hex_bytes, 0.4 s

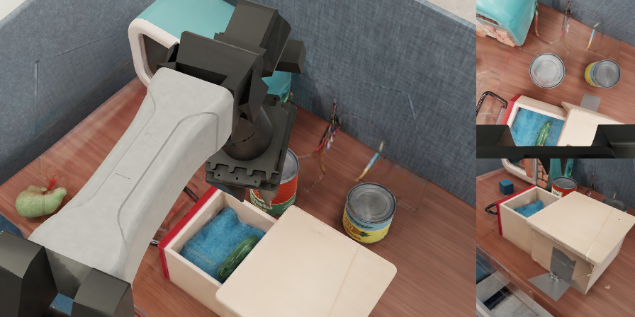R 19 686 395, 23 94 25, 95 -16 -29, 29. Camera 849, 0 84 55, 100 0 0

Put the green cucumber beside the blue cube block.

7DC7258387C97AE67E96C
